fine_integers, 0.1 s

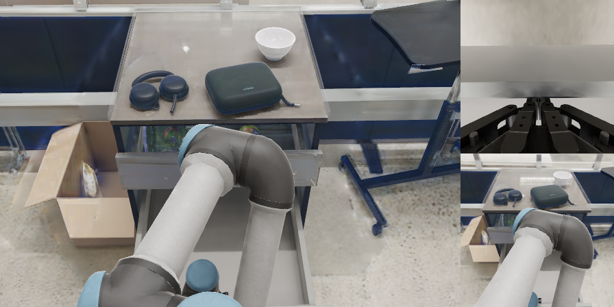R 379 28 -395, 27 0 -96, 2 100 0, 1. Camera -283 -12 829, 72 -3 -69, -4 -100 0
37866,2806,-39541,282,28694,-27,146

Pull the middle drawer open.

37395,2831,-39540,274,28788,-14,0
